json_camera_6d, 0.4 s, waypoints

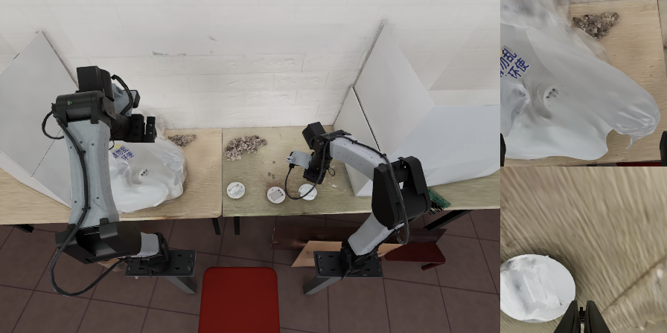R 221 40 942, -3 44 90, 42 -81 41, 6. L -315 -90 714, -2 6 100, 100 1 2, 98. Camera 867, 3 -54 -84
{"right": {"position": [0.221, 0.040, 0.942], "rotation": [-0.909, -0.383, 0.164, 0.415, -0.811, 0.412], "gripper": 0.006}, "left": {"position": [-0.315, -0.090, 0.714], "rotation": [0.004, -0.998, 0.056, 1.000, 0.005, 0.023], "gripper": 0.098}}

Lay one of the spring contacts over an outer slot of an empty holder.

{"right": {"position": [0.235, 0.069, 0.938], "rotation": [-0.961, -0.260, 0.100, 0.275, -0.829, 0.486], "gripper": 0.003}, "left": {"position": [-0.315, -0.090, 0.714], "rotation": [0.004, -0.998, 0.056, 1.000, 0.005, 0.023], "gripper": 0.098}}
